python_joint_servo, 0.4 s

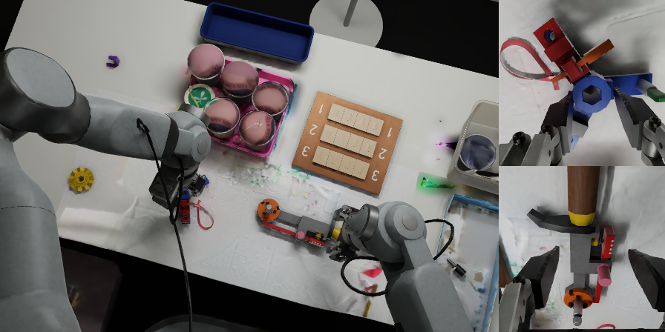R joints -60 67 -3 95 129 32 73, 324 -83 68, 2 25 -97, -100 3 -2, 63. L joints -13 -61 111 -80 42 -25 27, 342 238 29, -9 3 -100, 21 98 1, 35. Camera 142 42 1317, 22 6 -97, 26 -97 0
right.servo_j([-1.042, 1.176, -0.050, 1.662, 2.244, 0.553, 1.273])
right.gripper.move(0.063)
left.servo_j([-0.225, -1.058, 1.943, -1.390, 0.735, -0.439, 0.464])
left.gripper.move(0.035)

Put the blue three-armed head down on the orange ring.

right.servo_j([-1.080, 1.024, -0.063, 1.849, 2.236, 0.412, 1.272])
right.gripper.move(0.064)
left.servo_j([-0.282, -0.980, 1.837, -1.556, 0.387, -0.203, 0.700])
left.gripper.move(0.000)
